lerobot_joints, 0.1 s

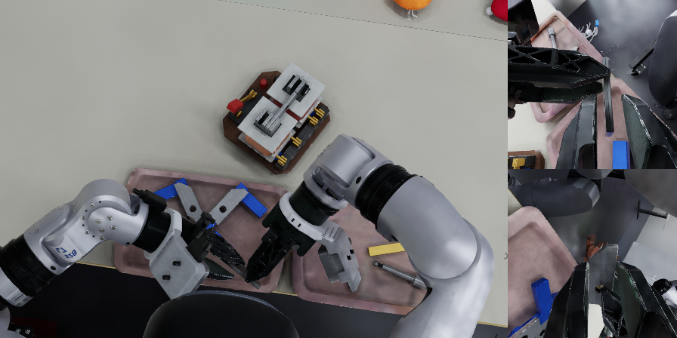R joints -101 -38 99 18 -92 -61 -70, 169 -6 80, -68 48 -55, -52 21 83, 20. L joints -33 57 -31 -23 -14 -12 -63, 170 22 83, -20 -82 -54, -76 48 -44, 19. Camera 84 -18 916, 24 3 -97, 14 -99 0
{"right_j1.pos": -101.4, "right_j2.pos": -37.9, "right_j3.pos": 99.1, "right_j4.pos": 17.6, "right_j5.pos": -92.4, "right_j6.pos": -61.3, "right_j7.pos": -69.7, "right_grip.pos": 24, "left_j1.pos": -33.1, "left_j2.pos": 56.9, "left_j3.pos": -31.0, "left_j4.pos": -22.9, "left_j5.pos": -14.2, "left_j6.pos": -11.8, "left_j7.pos": -63.3, "left_grip.pos": 23}

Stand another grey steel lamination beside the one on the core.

{"right_j1.pos": -101.4, "right_j2.pos": -37.9, "right_j3.pos": 99.1, "right_j4.pos": 17.6, "right_j5.pos": -92.4, "right_j6.pos": -61.3, "right_j7.pos": -69.7, "right_grip.pos": 0, "left_j1.pos": -33.4, "left_j2.pos": 56.5, "left_j3.pos": -31.3, "left_j4.pos": -23.1, "left_j5.pos": -13.2, "left_j6.pos": -11.6, "left_j7.pos": -62.8, "left_grip.pos": 21}
